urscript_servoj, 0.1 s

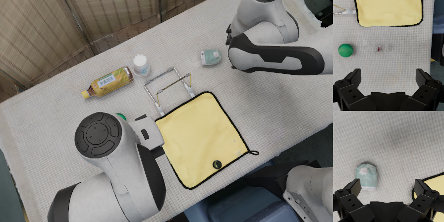R joints -1 8 6 -133 -1 141 67, 521 -208 150, 0 0 -100, -96 28 0, 85. L joints -1 -41 1 -153 0 112 44, 326 246 317, -2 -2 -100, -100 -1 2, 85. Camera 233 195 1018, 23 -12 -97, -44 -90 0
servoj([-0.0185, 0.1475, 0.0978, -2.3152, -0.0168, 2.4644, 1.1666]) # right
rq_move(0) # right
servoj([-0.0195, -0.7071, 0.0142, -2.6747, -0.0075, 1.9489, 0.7724]) # left
rq_move(0) # left

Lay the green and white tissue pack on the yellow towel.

servoj([0.0045, 0.3282, 0.0894, -2.1677, -0.0536, 2.4916, 1.2659]) # right
